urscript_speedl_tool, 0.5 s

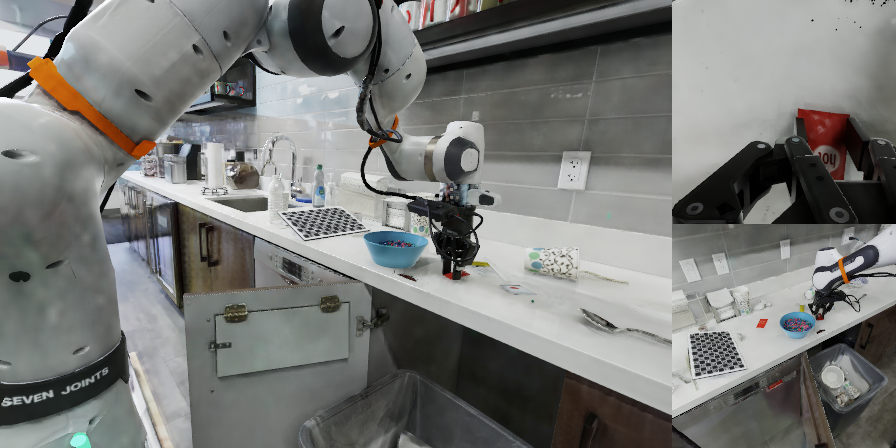R 289 275 759, 0 100 0, -31 1 95, 34. Camera 290, 1 21 98, 100 -3 0

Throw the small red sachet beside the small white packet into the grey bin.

speedl(in_tool([0.100, -0.078, -0.026, 0.00, -0.04, -0.16]), a=5)
rq_move(254)
